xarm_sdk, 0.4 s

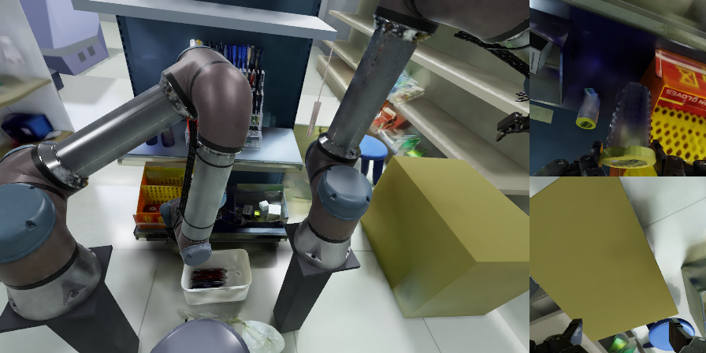R 97 -925 252, 36 -31 -88, 61 79 -3, 87. L 413 -23 -178, 73 3 -68, -13 99 -10, 53. Camera -339 5 566, 73 -25 -64, -23 -97 12
right.set_servo_cartesian([97.3, -925.3, 252.5, -178.2, 28.4, 142.9])
right.set_gripper_position(847)
left.set_servo_cartesian([413.3, -23.3, -178.1, -171.8, 46.5, -166.4])
left.set_gripper_position(517)

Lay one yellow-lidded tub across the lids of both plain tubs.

right.set_servo_cartesian([97.4, -925.4, 252.5, -178.2, 28.4, 142.9])
left.set_servo_cartesian([363.4, 54.4, -17.6, -176.1, 36.8, -192.0])
left.set_gripper_position(129)
